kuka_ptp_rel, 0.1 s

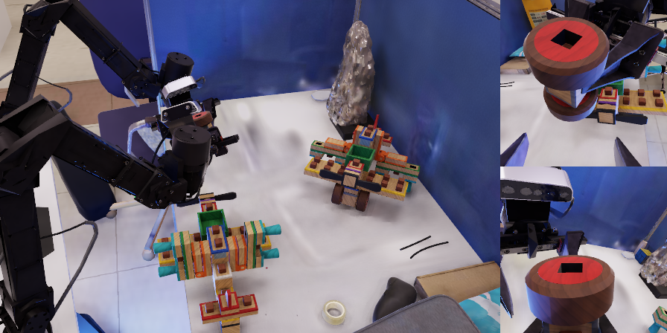R joints 17 98 47 43 -42 -28, 394 -48 186, 47 87 -13, 84 -40 35, 31. L joints -17 116 66 32 64 28, 397 1 150, 8 -99 -11, -99 -7 -15, 66. Camera 161 -819 740, 31 71 -63, 92 -40 0

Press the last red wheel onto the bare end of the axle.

R: GRIP(0.0)
L: PTP_REL {A1 0.42, A2 -0.20, A3 -0.29, A4 -0.21, A5 0.39, A6 0.34}
L: GRIP(66.5)
